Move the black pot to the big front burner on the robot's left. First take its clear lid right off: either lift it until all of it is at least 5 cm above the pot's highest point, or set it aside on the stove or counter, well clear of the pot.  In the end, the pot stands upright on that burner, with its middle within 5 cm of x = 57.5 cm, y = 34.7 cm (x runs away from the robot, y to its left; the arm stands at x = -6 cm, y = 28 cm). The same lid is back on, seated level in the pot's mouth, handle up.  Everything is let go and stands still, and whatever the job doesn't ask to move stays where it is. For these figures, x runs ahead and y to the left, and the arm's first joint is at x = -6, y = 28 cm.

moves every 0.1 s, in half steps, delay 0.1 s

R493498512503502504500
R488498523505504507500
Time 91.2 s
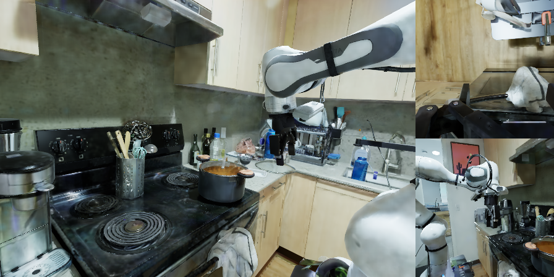C509 R567540415526596506434522429088e610470307

R470492559513510518500
R455490592519516528500
R439486626525522538492
R426484649528528545492
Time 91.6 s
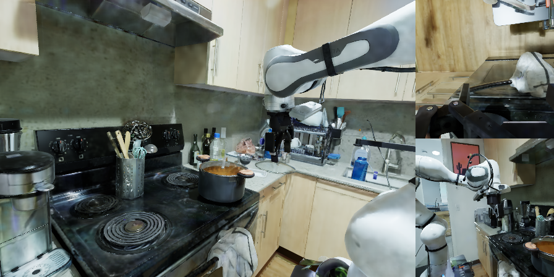C509 R563539423518598512429521433087e609469309

R420482661531530548490
R417482667531530548500
R424482654528528545494
R429484644525526543500
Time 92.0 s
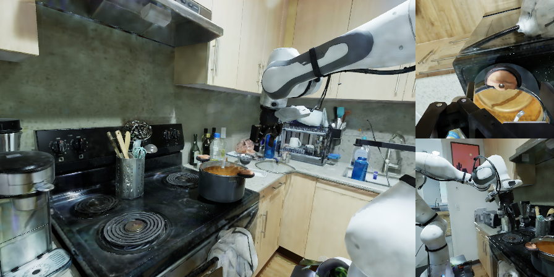C509 R553536445498596527417514446076e605466318

R438486619521522536495
R446486600518518530500
R460490574513514523500
R469490554509510516500
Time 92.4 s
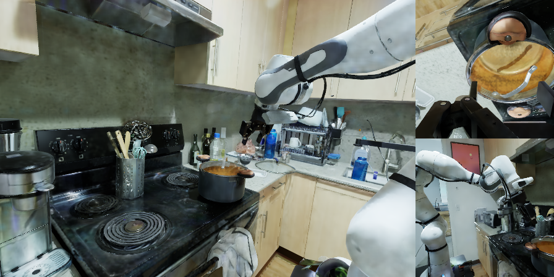C509 R545535462485591539410505456071e600463326

R480492532505506512500
R485492519504504509500
R489492512502502508500
R491494509502502505500
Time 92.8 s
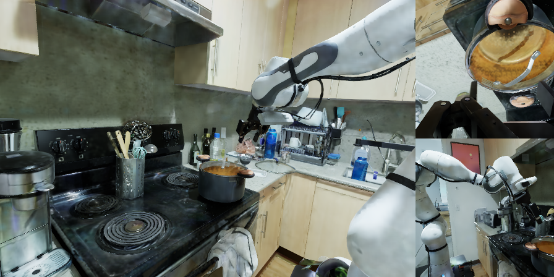C509 R543535466483589542409502458071e598463329

R492496507
R492496507
R493496505
R495498504
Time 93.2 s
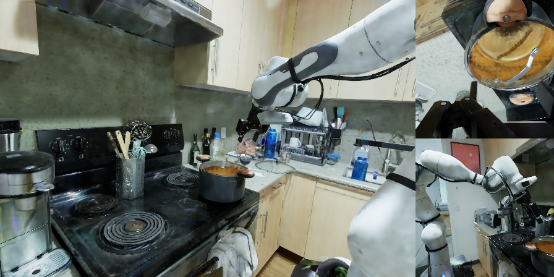C509 R542534467482589542409501459071e598463329

hold
hold
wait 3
R490506506500510500500
R483512511500518500500
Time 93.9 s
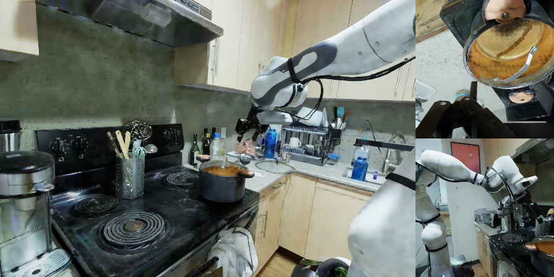C509 R542534467481589542408500460071e597463330

R464526524500536500493
R452538538502552496493
R448548549501564494489
R447552556502568492495
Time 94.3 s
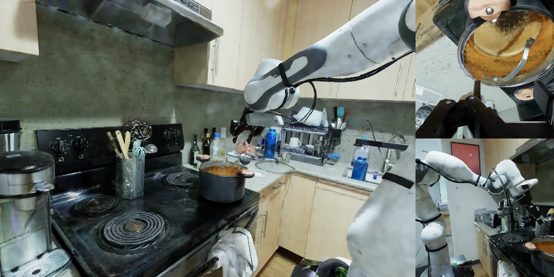C509 R536537469487589544403497477063e592462334

R451556562501570494490
R459558564501572494495
R473560563499554493495
R482562563499534490500
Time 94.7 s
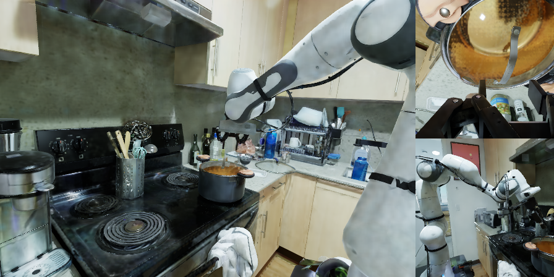C509 R525546476501589546401496510053e581463344

R500560559499518490500
R514560553499510490500
R519546540500506491500
R520532531502504492500
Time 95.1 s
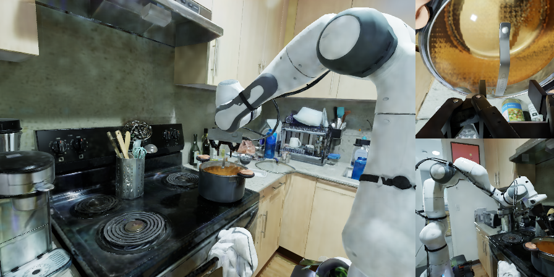C509 R522556483507589544402498521053e573466354

R516516520504502493500
R514504512505500496500
R514496508505500496500
R515494506
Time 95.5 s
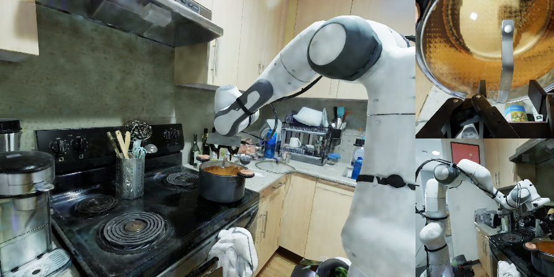C509 R523559486508589544402499522053e571467358

R516496504
R516496504
R513498500
R508498498
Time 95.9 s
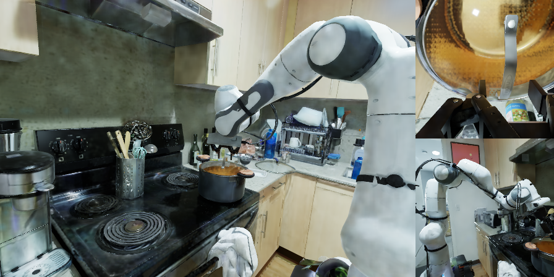C509 R524559487510589545402500522053e572467358

R503498495
R501500494
R501500494
R501500494
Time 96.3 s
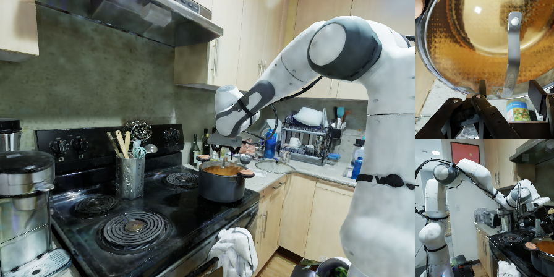C509 R524559487510588546402500522053e572467358

R503500495
R503500495
R503500495
R502500496
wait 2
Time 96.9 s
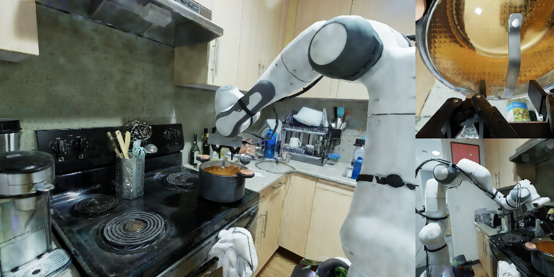C509 R524559486510588546402500522053e572467357

hold
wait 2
R500500500500500500460
R500500500500500500460
R500500500500500500460
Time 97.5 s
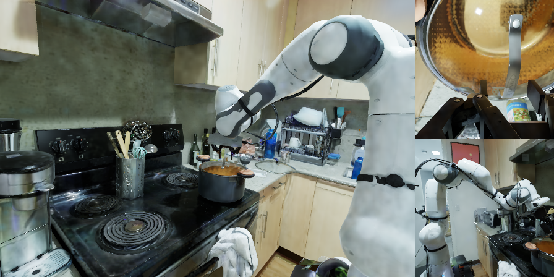C509 R525559486510588546402500522045e572467357

R500500500500500500460
R500500500500500500470
R500500500500500500480
R503500499498500499487
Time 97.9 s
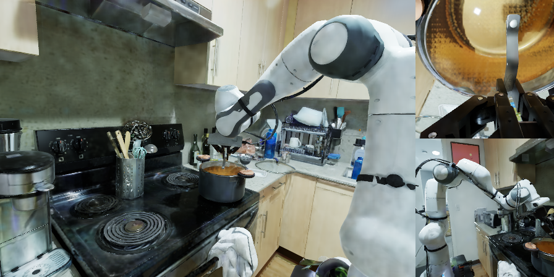C509 R524559486510588546402500522013e572467357

R503500499498500499487
R503500499498500499487
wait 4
R503488499
R503474499
R503436499
R502398501498496499490
R501352507500490500490
R500320513502484501490
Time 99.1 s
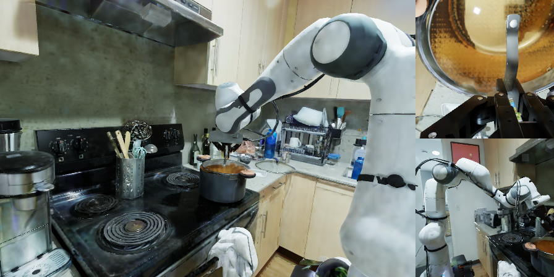C509 R525554486511589544402501522013e573466356

R509326539503482504490
R519346567503480504490
R535398608501480503490
R549442640502478501490
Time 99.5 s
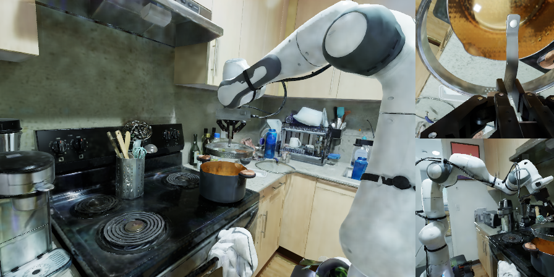C509 R529532490507589545401501514013e576465353

R552480664502478501490
R551500680503478499490
R545506686504478500490
R541502690506476501490
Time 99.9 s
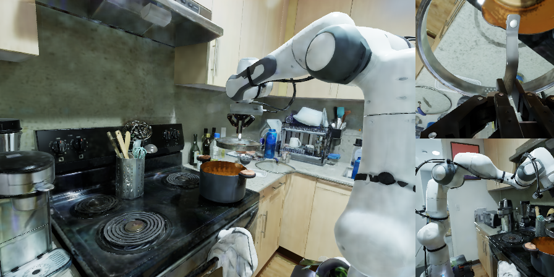C509 R541530507503590544400501505013e574469364

R539500689508476502490
R540500687506476501490
R537524677506476501490
R532546667506476501490
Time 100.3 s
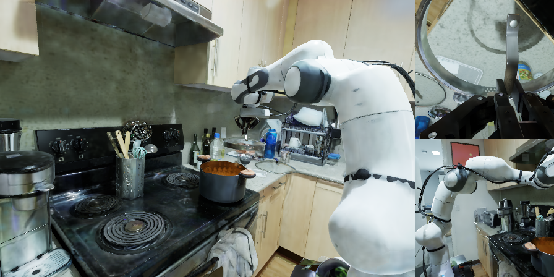C509 R552534530499590544400501496013e572481382

R521582646507476504490
R512608625507476504490
R497628594507476504490
R489634571507476504490
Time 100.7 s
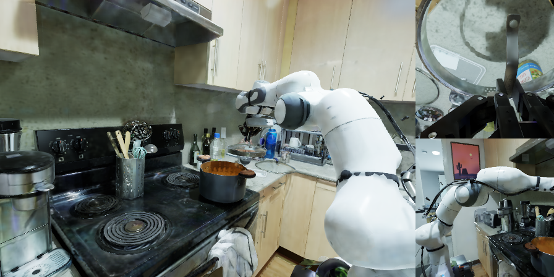C509 R559549546495591542401501486013e574498398

R480634553511478506490
R476632540512478507490
R479624530512482507490
R482620520511484506490
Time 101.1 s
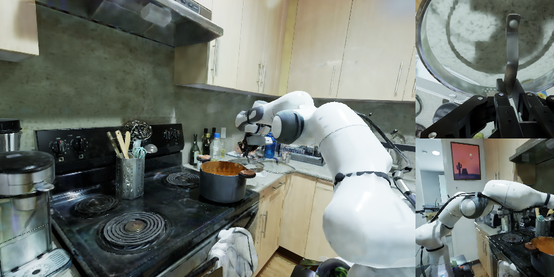C509 R559574551491591541403501476013e576509405

R484600517509490505490
R485582515509494505490
R484558517510496503490
R484540517512498504490
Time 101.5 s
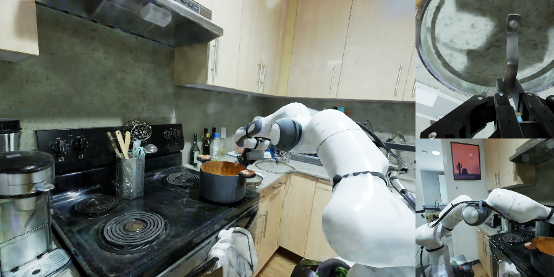C509 R559593552489591540404501472013e576516408

R486522517511498506490
R486514517511498506490
R487508511507498504490
R487506511507498504490
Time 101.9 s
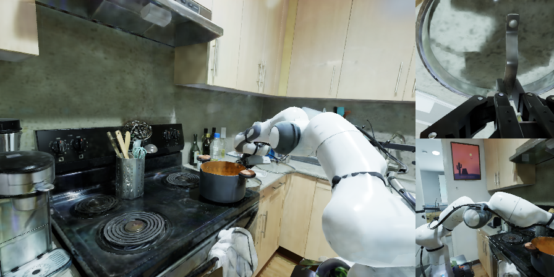C509 R559597552488590542404501471013e576518409

R488506509507498504490
R488506509507498504490
R488506509507498504490
R488506509507498504490
R489506508505498503490
R490506506
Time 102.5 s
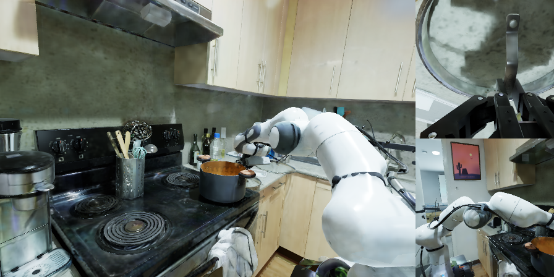C509 R558597553488589544404501471013e576518409

R494506503
R496506500
R498506499
R498506499
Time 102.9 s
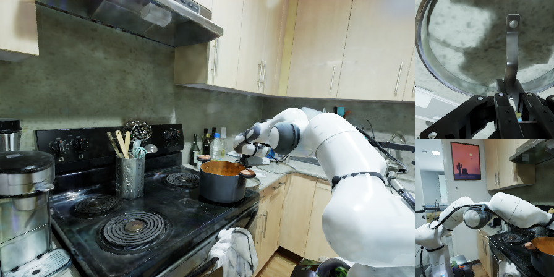C509 R558597554487588545404501470013e576518409

R498506499
R498504499497500501519
R498500499497500501519
R498500499497500501519
R502496501500500500510
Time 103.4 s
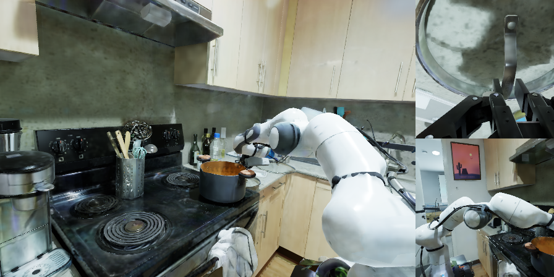C509 R557598554486589544404500470027e576519409

R508480498500500500506
R511464492501500498506
R514430478501500498520
R517398464498500499515
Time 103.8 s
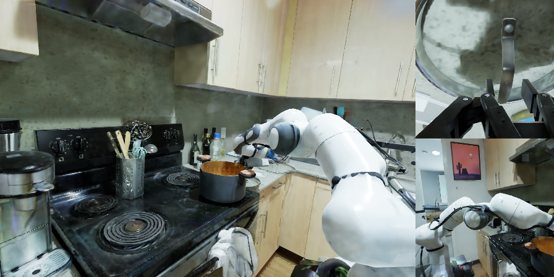C509 R557598553486588544405500470039e576518409

R515356451488502496513
R512328443479502493500
R508314434469504490500
R508308434466506486500
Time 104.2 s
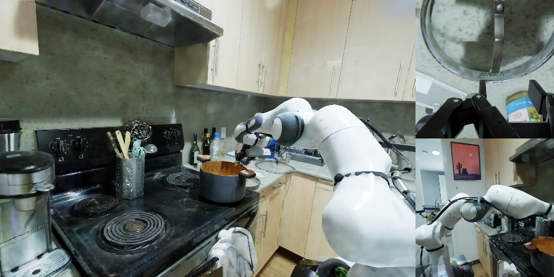C509 R556581551485590541405498469053e576510406

R505330414467508485500
R505356398469510481500
R503404368468512480500
R502440340468512478500
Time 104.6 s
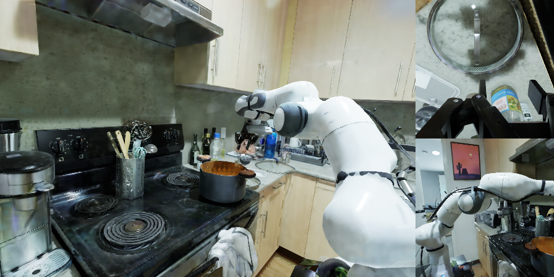C509 R552557540486595527405495468053e575502401

R506470319466514479500
R512488302466514479500
R519494305468512480500
R524494313472512480500
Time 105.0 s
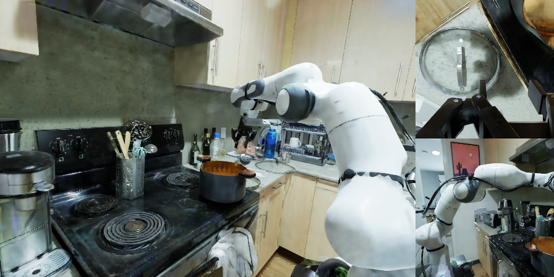C509 R546553520491599514405495470053e573490392

R529494336475512482500
R531492358480512482500
R536490392486512483500
R537488418490510485500
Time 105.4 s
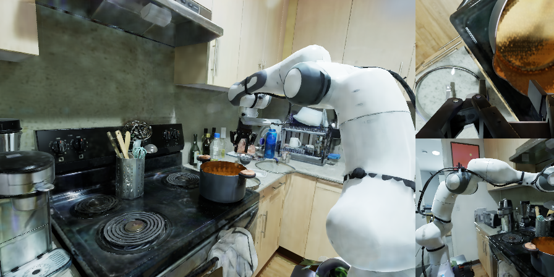C509 R544554501494600503404495471053e573480382

R539486441493510487500
R541486458496510486500
R539484469498510487500
R537482474499510488500
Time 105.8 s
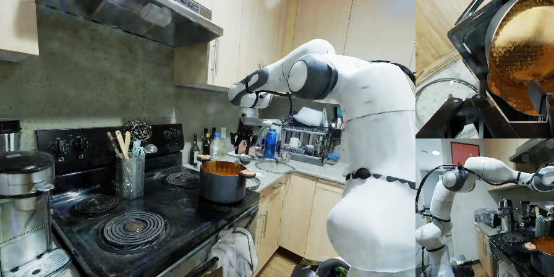C509 R544555495495600500404495472053e573477378

R535482478499508488500
R536480481499508488500
R528482481499508490500
R519486485499506493500
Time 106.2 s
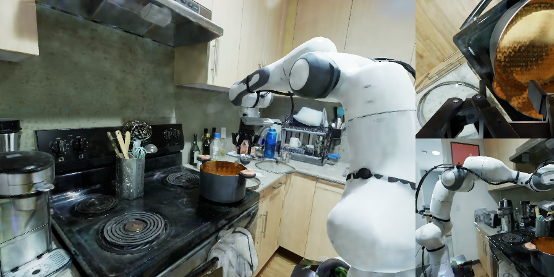C509 R547554494498600500404498474053e573476376

R509494491
hold
R499504502
R498504504
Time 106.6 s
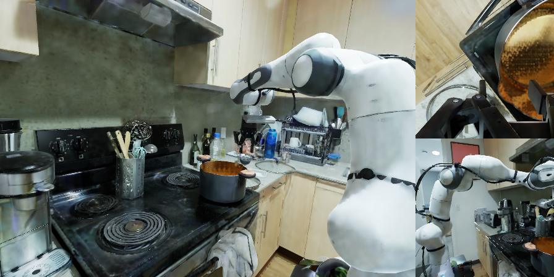C509 R549552492501600500403501476053e574475374

R497504505
R497502505
R497502505
R499502506
R499502506
R499502506
R499502506
R499500506
R499498506
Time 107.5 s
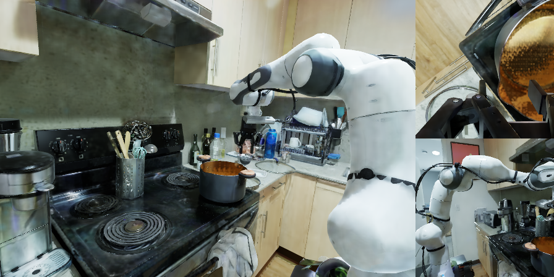C509 R549553492501600499403501476053e574475375

R499498506
R499498506
R500498504
hold
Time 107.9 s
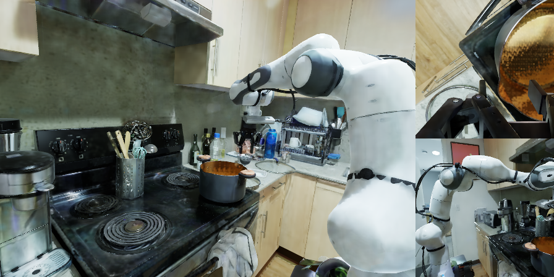C509 R549553492501600499403501476053e574475375

hold
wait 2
R503512499
R504524500
R506554501
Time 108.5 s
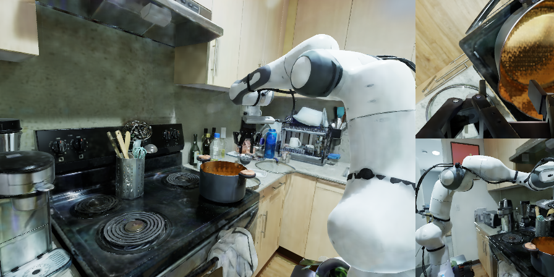C509 R549553493501600499403501476053e573475375

R506580501
R506600501
R504610500
R504600497
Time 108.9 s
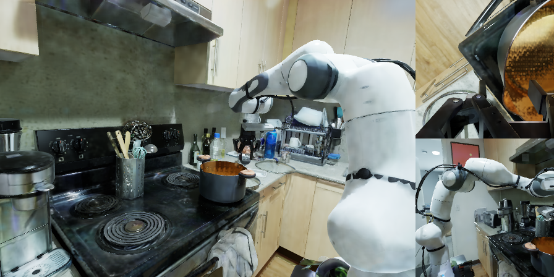C509 R549563493502600498403501476053e573477378

R502588496
R500562496
R500542496504498505500
R500522496504498505500
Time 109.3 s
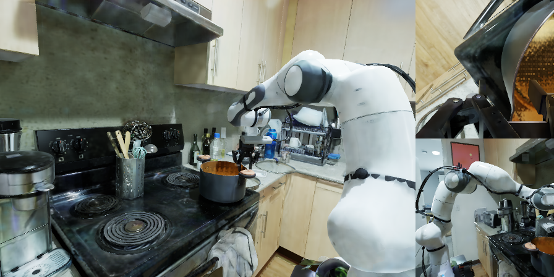C509 R550576493502600498403502476053e572479380

R500510496504498505500
R500504496504498505500
R500502496504498505500
R499500493
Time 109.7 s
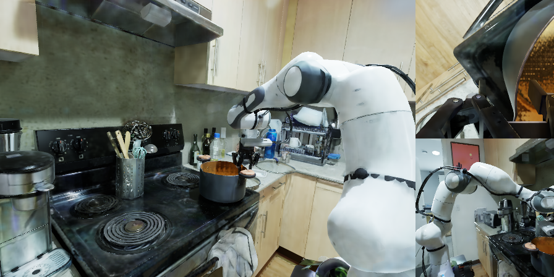C509 R550578494502600499403502476053e572479381

R499498490
R496494491
R495494493
R496494495
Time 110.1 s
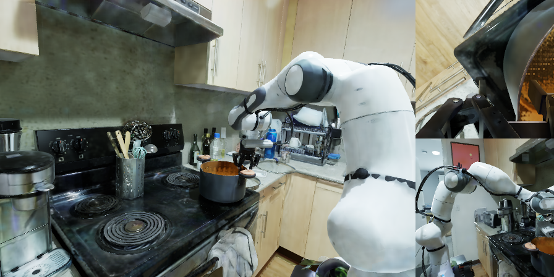C509 R550579493501600500403501475053e572479380

R496498498
hold
R497504501
R498504504
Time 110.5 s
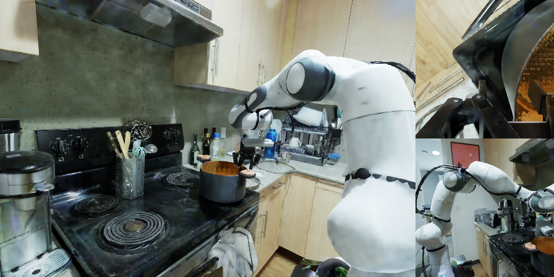C509 R550578492500600500403500475053e573478379

R498502504
R498502504
R500502504
R500502504
R500502504
R500502504
R498502504
R498502504
R500502504
R500502504
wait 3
